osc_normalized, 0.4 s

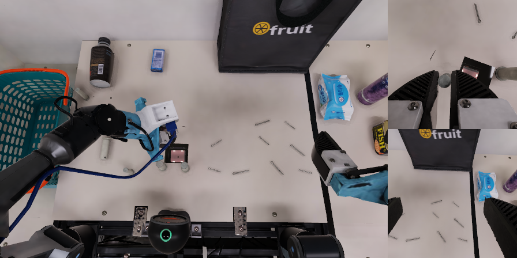R 199 -282 332, 77 2 -64, 4 -100 2, 96. L 283 51 72, 16 -47 -87, -95 -32 0, 13. Camera 107 -24 691, 29 1 -96, 1 -100 -1

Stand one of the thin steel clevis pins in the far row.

[0.000, 0.000, 0.000, 0.000, 0.000, 0.000, -1.00, 0.000, -0.008, -0.069, 0.005, -0.002, -0.004, 1.00]
